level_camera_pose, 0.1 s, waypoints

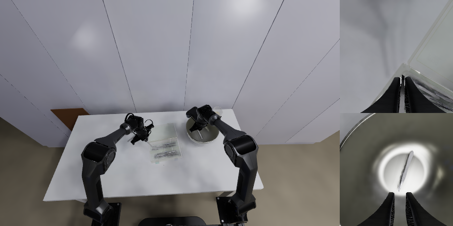R 173 796 514, 5 98 20, 82 -15 56, 12. L -163 828 454, 9 99 4, 70 -9 71, 4. Camera 913, -1 78 62, 100 1 0
R543699379505598520582485556012 L459707364509599504570491571004

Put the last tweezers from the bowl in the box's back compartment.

R546703381503599513588491547011 L463707362515599505554488583000
